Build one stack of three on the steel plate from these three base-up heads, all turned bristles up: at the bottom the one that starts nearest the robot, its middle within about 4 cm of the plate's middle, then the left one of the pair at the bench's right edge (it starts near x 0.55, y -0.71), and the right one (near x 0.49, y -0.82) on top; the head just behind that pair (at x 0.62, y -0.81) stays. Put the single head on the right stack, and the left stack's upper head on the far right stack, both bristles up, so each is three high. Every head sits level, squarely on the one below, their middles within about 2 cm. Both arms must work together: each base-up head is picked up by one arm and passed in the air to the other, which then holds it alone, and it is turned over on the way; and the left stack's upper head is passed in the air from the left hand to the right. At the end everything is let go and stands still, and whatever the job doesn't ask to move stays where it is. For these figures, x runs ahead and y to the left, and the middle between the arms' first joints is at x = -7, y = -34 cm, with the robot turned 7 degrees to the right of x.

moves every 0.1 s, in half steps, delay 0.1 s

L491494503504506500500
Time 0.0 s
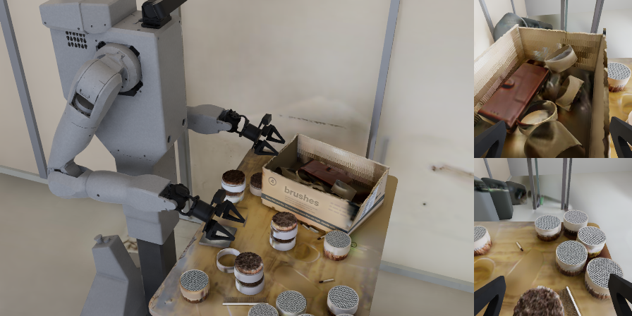C534 R502783569589531466465499406089e355778631 L543784687587534464461501408090e392776739

R504496500 L480492503505512502500
R504494500 L455486512515524505500
R502496499 L436492522522532507500
R502496499 L449498517517524505500
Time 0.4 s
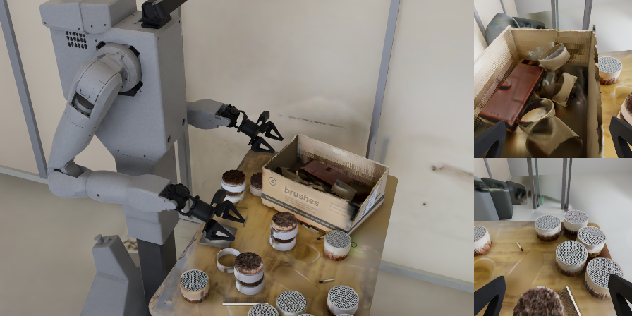C534 R502783569589531466465499406089e355778631 L537780688581539455449508414090e392773749

R502496499 L438516523521528509500
L417528522525538514500
L400532529532546518500e498418644
L390550543540548521500e505404652
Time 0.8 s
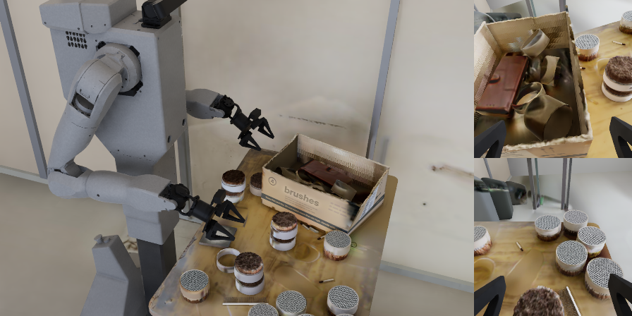C534 R502783569589531466465499406089e355778631 L526782692569550447433516427090e392764768

L387562535538546528500e519406638
L387566533537546531500e532410627
L394574535538544533500e549418614
L399582538541542536500e565428602
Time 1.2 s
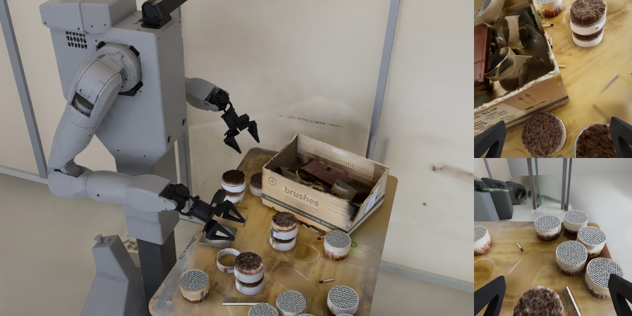C534 R502783569589531466465499406089e355778631 L511791696549568445417517447090e395753787

L412588533539536537500e579448582
L422592527537532537500e592464564
L448582521531524531500e588484542
L477562513523518521500
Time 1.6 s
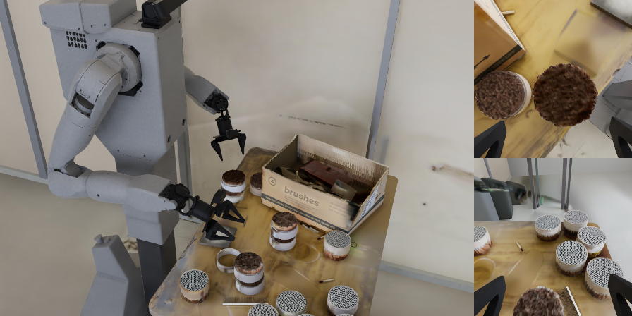C534 R502783569589531466465499406089e355778631 L495807701519588456405506469090e407744800

L500534506512508510500
L505518502507504506500
L497510497
L492506496
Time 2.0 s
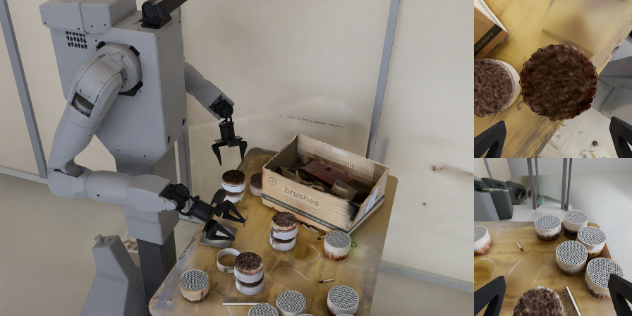C534 R502783569589531466465499406089e355778631 L495813702510592463403501476090e418745803

L494504502
L494504500
L494504500
L494502500
L494502500
L496502500
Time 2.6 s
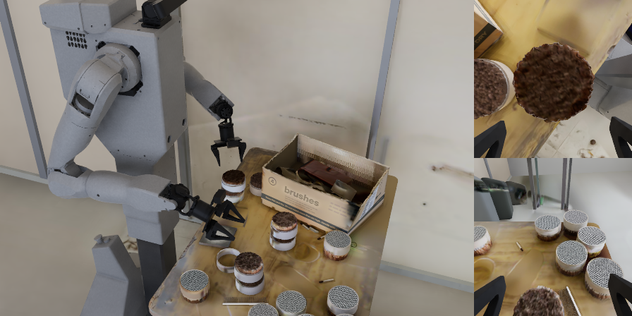C534 R502783569589531466465499406089e355778631 L494813702510592463403501476090e418745803

hold
L496510506
L493520511500502500500
L493544515500504500500
L493562515501504502500
L497566503
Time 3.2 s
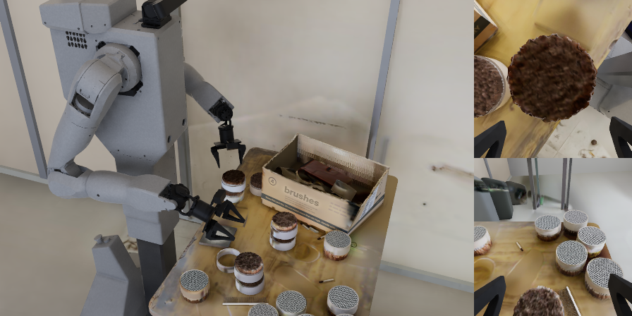C534 R502783569589531466465499406089e355778631 L493819704508592462402500478090e417745803

L503558490
L515538477
L517524472
L516512473
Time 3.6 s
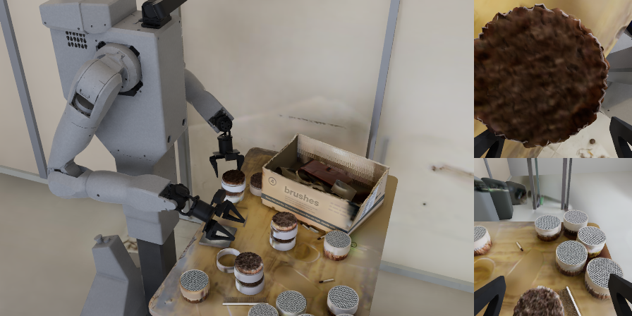C534 R502783569589531466465499406089e355778631 L492830702506593463402498479090e418749799

L515504471
L511500477
L506500483
L505500492499500498481
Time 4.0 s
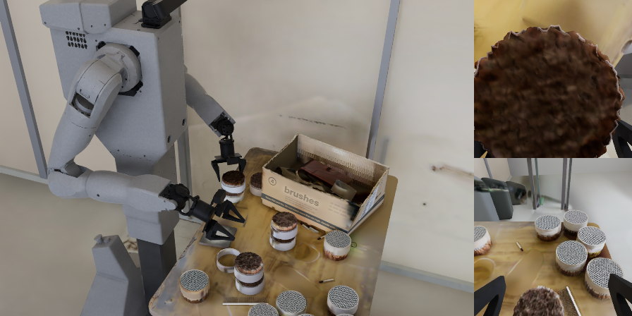C534 R502783569589531466465499406089e355778631 L494831698507593463402499478090e419752797

L504500494499500498481
L503500497499500498487e490508489
L503500497499500498488e488508490
L500500496500500500488
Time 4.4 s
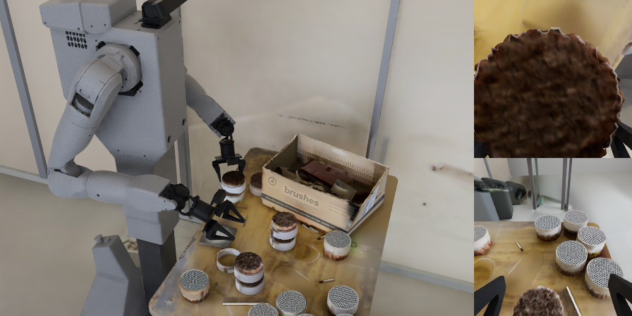C534 R502783569589531466465499406089e355778631 L494831698508593463402499479084e419753796

hold
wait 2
R501498508500494500500 L500494500
R501496515499488503500 L500488500
R501490532498472505500 L501470497
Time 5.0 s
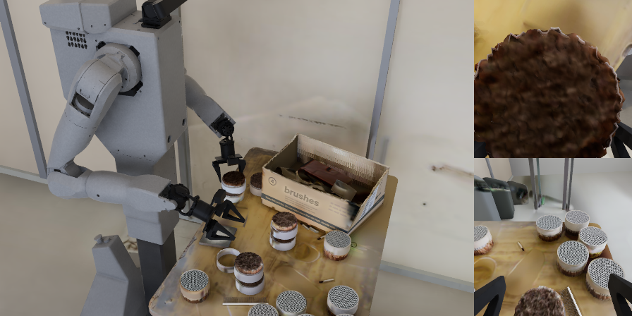C534 R502782570590531469468498405089e354777627 L494831698508593463402499478084e419753796

R501486542498462505500 L502452495
R498482552496454506500 L507426485496504500490
R497484555496450508500 L509412473494508500490e519492510
R497482556496448508500 L515400448485518501490e543500506
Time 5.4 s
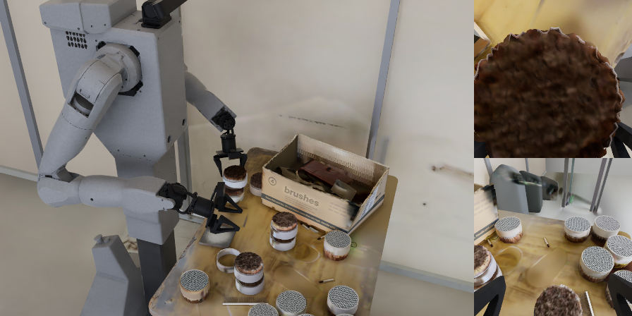C534 R503779579594534494494497400089e350776615 L495821696507592462402499479084e421753797

R499480554495448508500 L523396430478524499490
R501480555494448507500 L543398409471530498490
R504476556494446507500 L548406399471534496490
R503478554494448507500 L547418378468536499490e610548444
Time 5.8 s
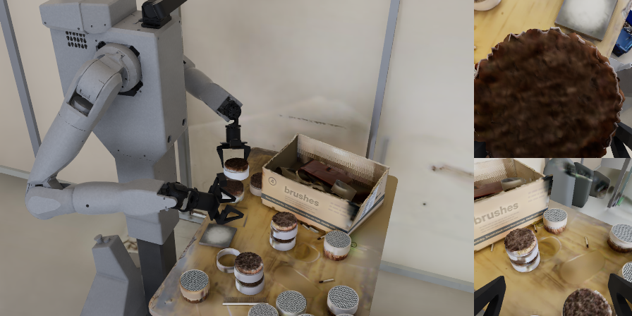C534 R501776592588539527531497405089e349772593 L498804683499586450400496495083e432754796

R504478552494448507500 L551422362464540501490e618558422
R504480550496448506500 L559424342460544500490e628570395
R505480549496448506500 L563424319456550501490e637578368
R507480547493450505500 L561432307454552502490e635578352
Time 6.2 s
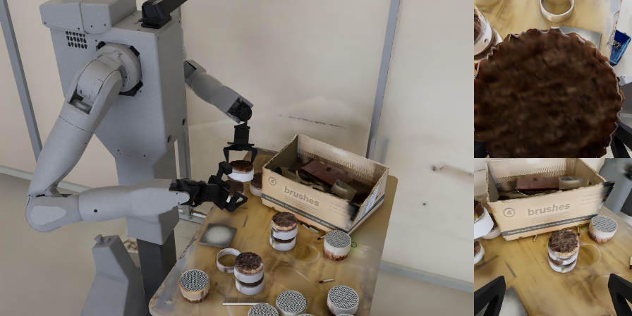C534 R501773605569544557564498423089e357768573 L503797668489579440401495512083e445760789

R510480543494454502500 L561438296451554501490e638576336
R509484524496470501500 L550446330460544500490e616560359
R510490522496474501500 L543454350466540500490e600548373
R506494534497466503500 L536460372470534498490e582538388
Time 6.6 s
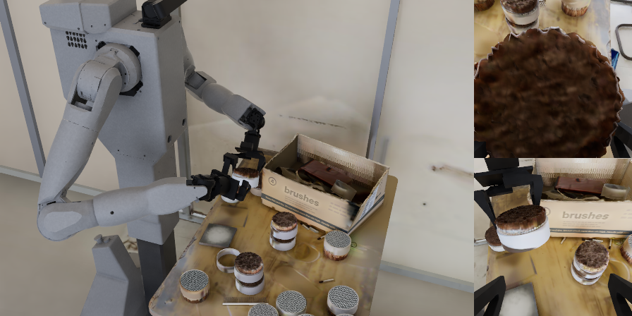C534 R501770613548547574584499446089e371765559 L509793648475568431405496530083e457768774

R504500535498470505500 L528468409478524499490e559526418
R517490511497482499500 L517476447489512498490e533514451
R512494498497494497500 L508484482
R504500499 L502492499
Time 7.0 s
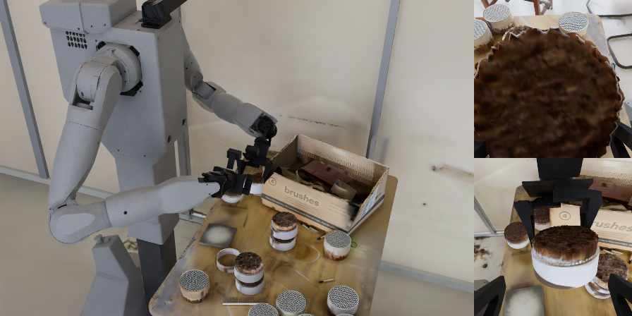C534 R502769618535548580591500460089e379764556 L512789636469561427408501540083e465772763

L500500504
R498504501
hold
hold
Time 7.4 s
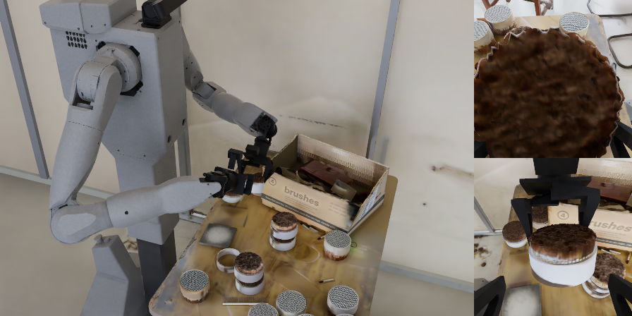C534 R503769618535549580591500460089e379764555 L512788636469561427408501540083e465772763

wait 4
R505508507
R507516512
R516528526502498499500
R523538534
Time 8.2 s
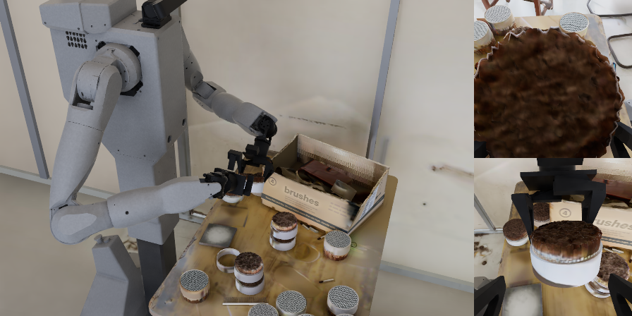C534 R502774620534550580592500460089e380765557 L512788636469561427408501540083e465772763

R525536538
R523524534
R521516528
R519512527
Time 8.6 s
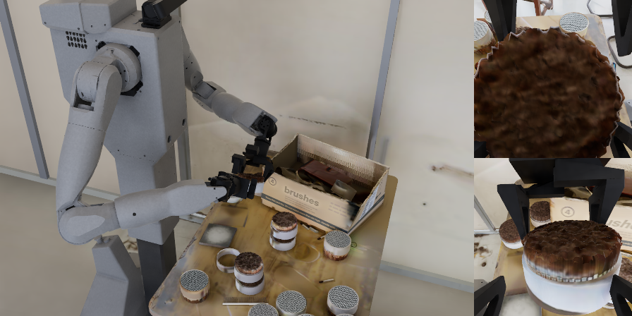C534 R505780627534549580592501460089e383769561 L512788636469561428408501540083e465772763

R514508520
R508504516
R504500511503498501481
R503498508500498500481
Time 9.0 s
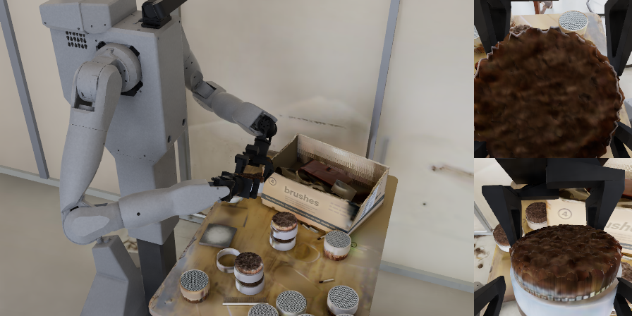C534 R508782629535549580592500460087e385770563 L512789637469562428409500540083e465772763

R502498506500498500487
R500498504502498499487
R500498504502498499487
R500498504
R500496504
R500498504
R500498504
R499498503
hold
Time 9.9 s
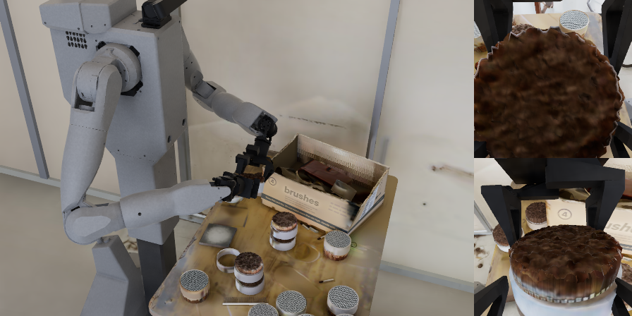C534 R508783630535549580592500460084e385770563 L512789637469562428408501540083e465772763

hold
L499500498498500501514
L499500498498500501508
L499498498500500500507
hold
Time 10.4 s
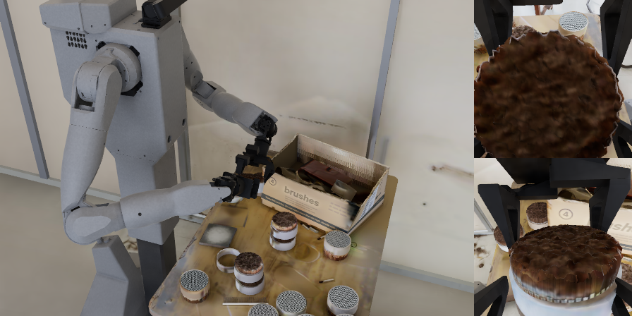C534 R508783630534549580592500461084e385771563 L512789637468561428409501540090e465772763

hold
hold
R501498497 L503504509
R500496494 L508506516
R496494484 L516508537499502498500
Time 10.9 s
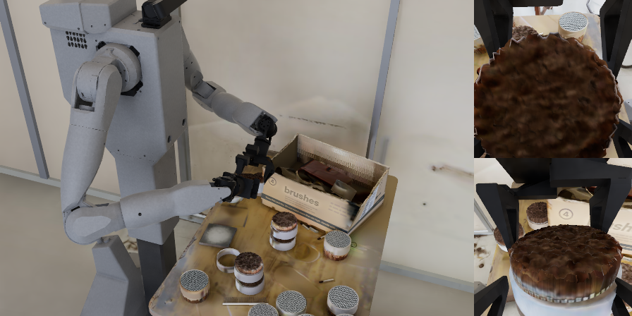C534 R508783630534549580592500461084e385770563 L512788637468561427409501541090e465771764

R493492475502502499490 L524510553501504497500
R492500443509504495490 L528508571504514488500
R492512415516506492490 L528504575505522479500
R492540386524508489490 L523496579504532471500
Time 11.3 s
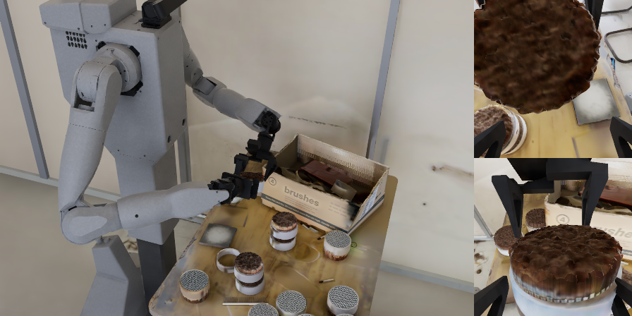C534 R508780622537541583592499460084e381770563 L514788647465562429413507549091e467767770

R492560369527512488490 L522492577505536466500
R492570364532512488490 L523494579503538463500
R496574367534512487490 L521500580503540463500
R501574371531512486490 L515508582505540462500
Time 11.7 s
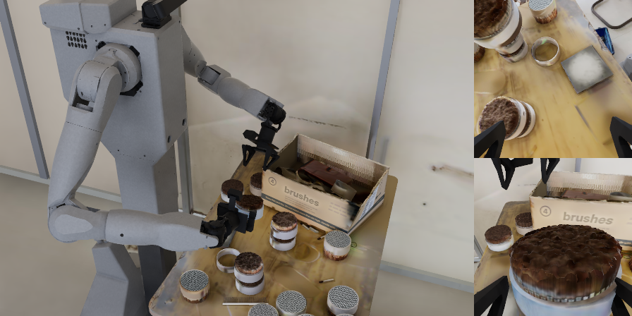C534 R506791599544522587589500455084e376769563 L516786658463568437431525568091e471760779

R507570374529512485490 L516512584506538464500
R508562388521508488490 L512514583504538464500
R514556399514508493490 L509518582504540464500
R514536433507506495490 L509522582505538466500
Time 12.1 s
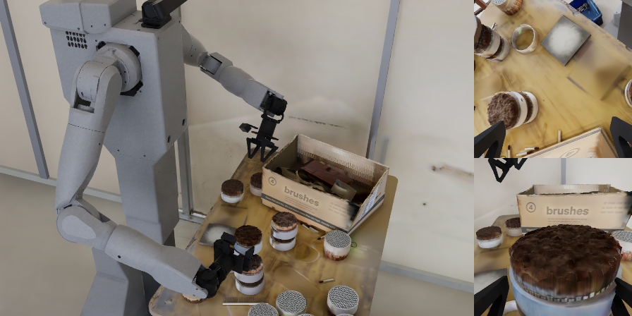C534 R504808574550501586586502450084e382772567 L518787674466579449466540585091e473749790

R512518457503504497490 L506526581505538466500
R508500482 L506528579505538466500
R507496489e503490480 L503530578505538466500
R504492494e498486477 L504534575505538466500
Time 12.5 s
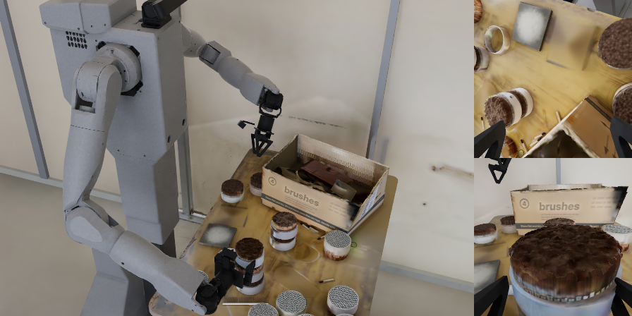C534 R506811570552498585585502448084e387773567 L519791687474587458502544590091e471740799

R502494493 L502536574505538468500
R503492484 L497542572504538471500e484442544
R504492488 L495546568504538471500e497422548
R503496497 L500550575507540467500
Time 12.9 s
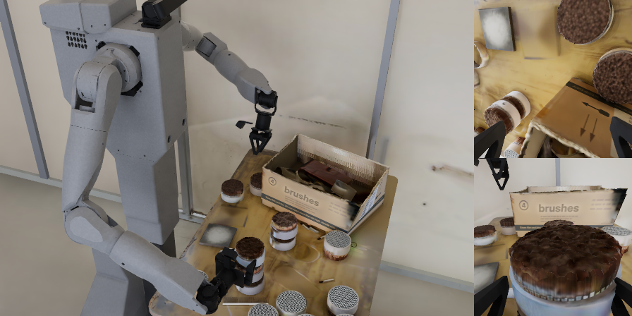C534 R506810570552499585585502448084e387772565 L519798697483591462535541584091e468732806

Re496490484 L509548576506540464500
Re496490482 L506556568505544462500e509420535
R500498494 L499568566504548460500e514418531
R500496496 L501576561504552458500e515432522
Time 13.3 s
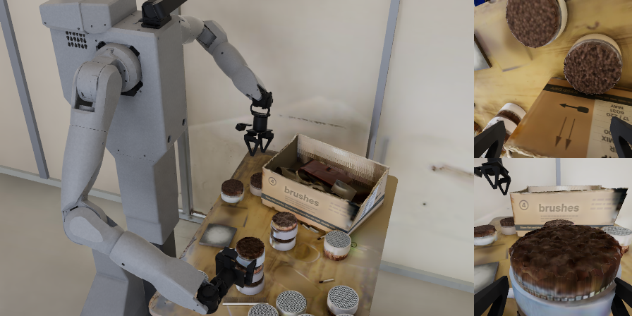C534 R506810569552499585585502448084e387771563 L518807706494594465560531573091e468722811

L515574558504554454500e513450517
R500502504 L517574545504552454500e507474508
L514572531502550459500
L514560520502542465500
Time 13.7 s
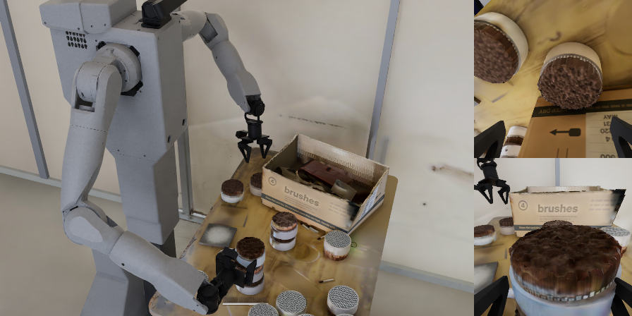C534 R506810569552499586586502448084e387770563 L519820713507594467585511551091e469716813

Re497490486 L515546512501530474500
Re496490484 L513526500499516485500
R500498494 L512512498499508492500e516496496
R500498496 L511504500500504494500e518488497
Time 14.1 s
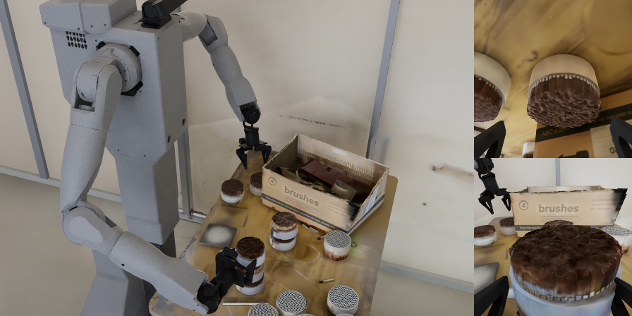C534 R506810569552499585585502448084e386770561 L519827714513593465592502538091e468718813

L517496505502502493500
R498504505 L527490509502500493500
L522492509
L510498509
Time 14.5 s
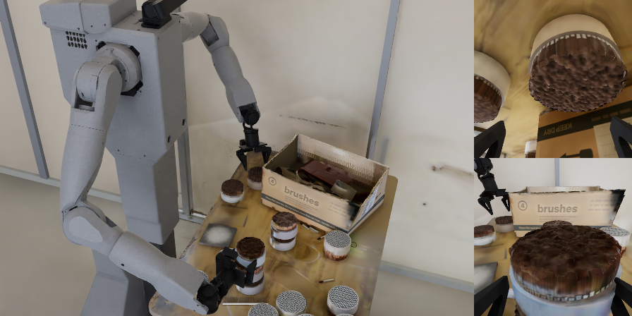C534 R506810569552499585585502448084e386769561 L520827713514592465593500538091e470718812

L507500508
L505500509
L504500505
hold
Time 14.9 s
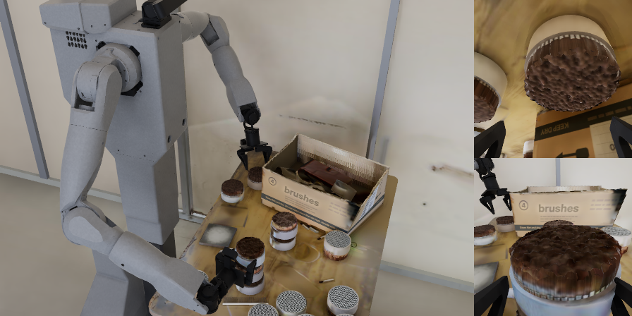C534 R506810570552499586586502448084e386769561 L520827714515592465593499538091e470717813

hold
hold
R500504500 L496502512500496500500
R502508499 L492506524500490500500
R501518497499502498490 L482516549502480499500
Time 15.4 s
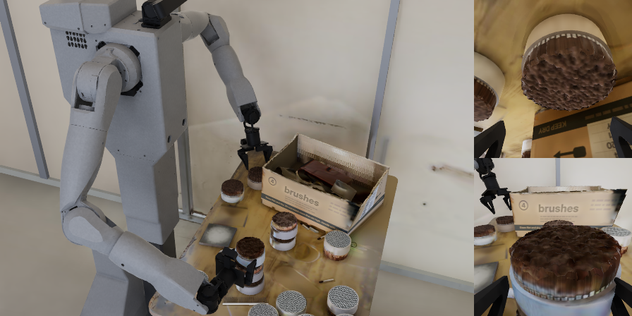C534 R506811570552499585586502448084e386769561 L521826715517592465592499539091e470716813

R501524497 L467528568503474501500
R500526500 L466546557503480503500
R501524504 L477558536503488503500
R503514503 L496560506
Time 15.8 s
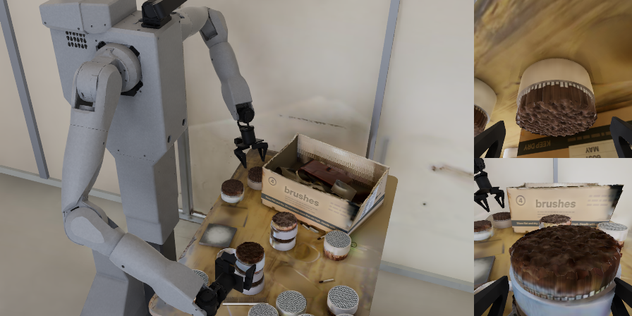C534 R506815568553499585585500447083e388770562 L518832726521593469585498552091e468712815

R503510501e505496492 L501554480e499554481
R501504502498498501514e502492489 L504538471e506544481
R501502497498500501508 L520522467
R500500494498500501506 L534506466
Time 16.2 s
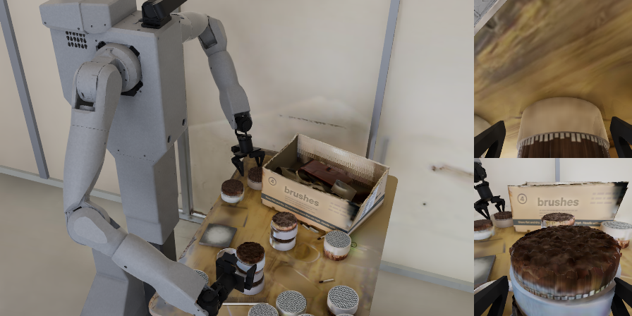C534 R506817570552498585585501448087e389770562 L516842725520593470584499554091e467719813

R500502496 L524502468
L510502475
L506502483e514506493
L504500488498502501480e515498494
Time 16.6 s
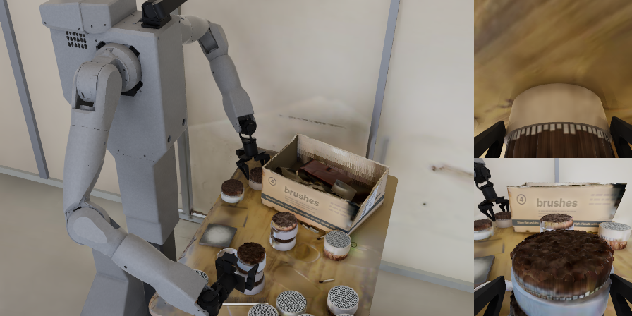C534 R507816569552498585585500448089e389770561 L521843721522593470584498554091e468724810

L507496491498502501480
Re498494490 L512492491497500499487
Re498494490 L502498495500500500488
R500498496 L500498496498500501488
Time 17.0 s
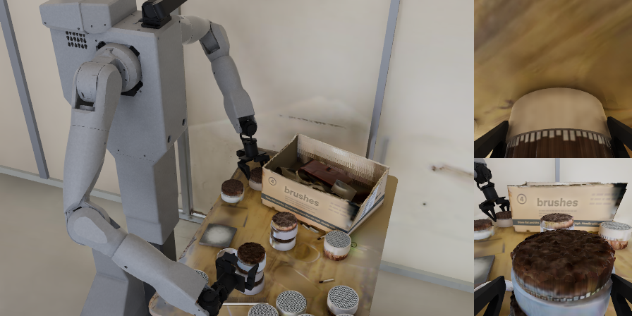C534 R507816570552499585585500448089e389769561 L521843720521593470585498553083e470724810

L500498494498500501488
L502498495
hold
hold
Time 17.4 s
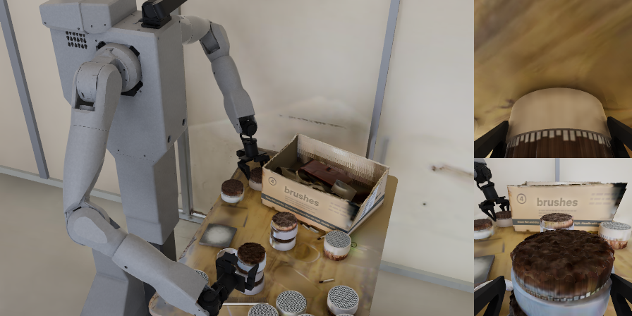C534 R507816569552499585585500448089e389769560 L521843720521593470585498553083e470724810

hold
hold
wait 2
R497502499 L500492500
R497502497 L499486503
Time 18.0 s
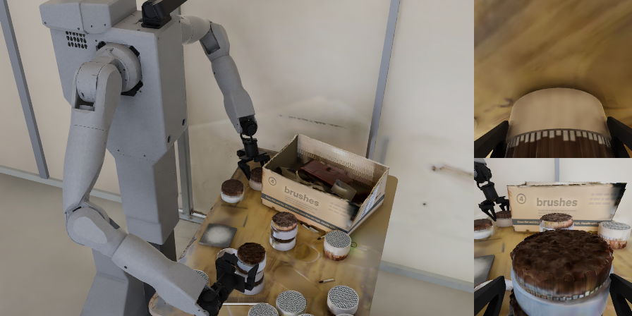C534 R507816569552499585585500448089e389769560 L521843720521593469585499553083e470723810

R495504493 L499460503499498498490
R491506488 L499438509
R485502476 L500410513
R480496469 L499396513504498499490
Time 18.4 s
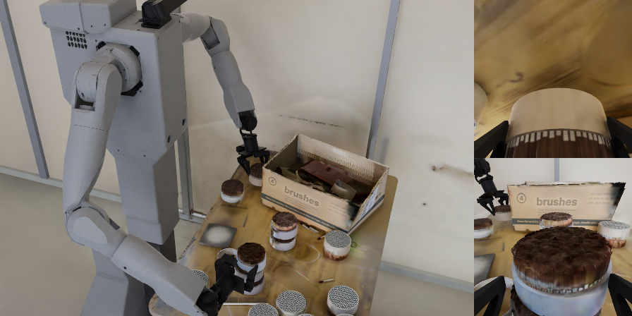C534 R506816568552498585585500448089e389768559 L521832718521592468584499554083e471716812

R473482457 L500388504502496499490
R469470450 L499390498
R465464451489500506500e455456448 L499398492502498499490
R462466461483498511500e448446440 L503400486
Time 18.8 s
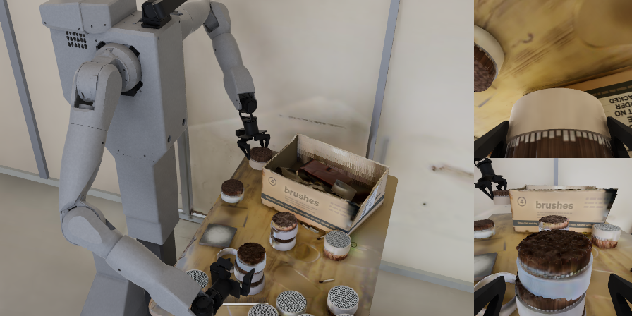C534 R502812559553499585585499447089e386765555 L520813718521593469583500556083e473702816

R458468467472496517500 L509404478501498497490
R456478467467496521500 L507408474
R444490476462496523500 L508410463502498499490
R440500482458496524500 L509410456501496497490
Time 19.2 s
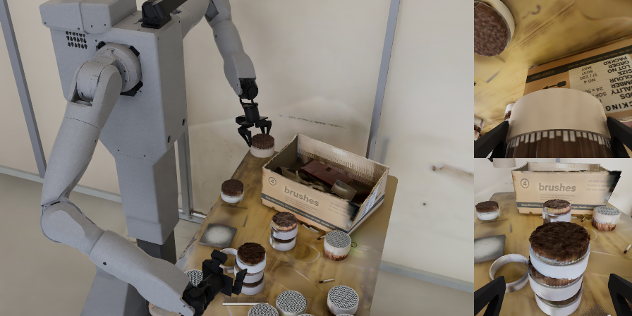C534 R496806553551520583585498448089e376753544 L521795713522593470581499558083e475693817

R431512492457494527500 L515406437
R428518490455494527500 L515406424497498499490
R428524495455494527500 L518410399497498499490
R429528499455494527500 L519418384496496500490
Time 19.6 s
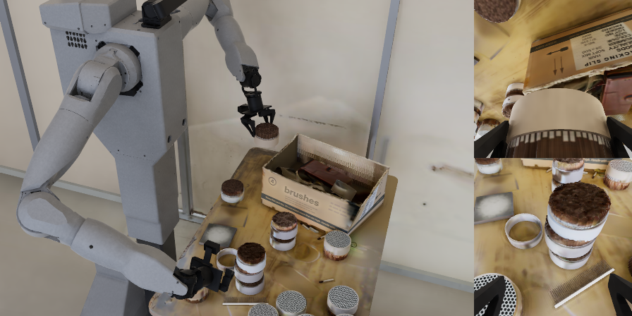C534 R484808551542557571587497451089e365735533 L525775700524593473579497561082e478698814

R434530501455494527500 L521430366e579636415
R437532502457494527500 L523430342496498500490e612622388
R439536503458494526500 L535436318497496497490e642620354
R440536505460496523500 L547438286e666626315
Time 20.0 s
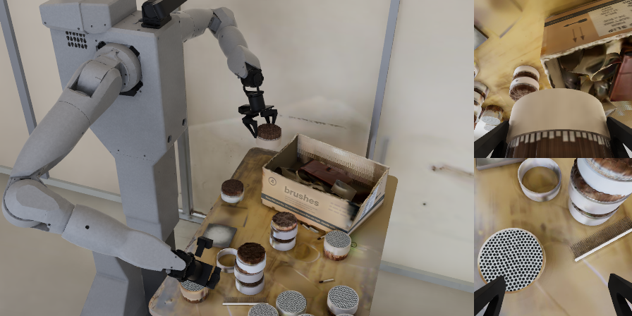C534 R472814550527583549589498454089e361723527 L526770689523593472577500563082e485712807

R445540508470498517500 L554458254e682634277
R448544511480496514500e488502507 L549478224499500498490e690632246
R462538508488498509500e488512509 L549512211e685628229
R474530510496500506500 L549540200502504495490e674618216
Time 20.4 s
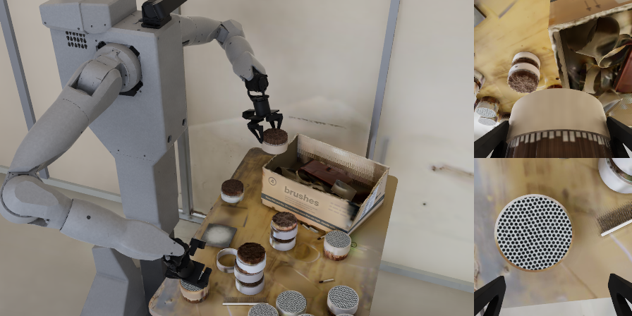C534 R463822551518592535590499456089e360720527 L531770674524593471575501566082e494723795

R486516507 L545580208504506494490e653608222
R496506501 L542616216504506494490e633598227
R497504499 L534652240507506495490e611588246
L527682262506508493490e590580266
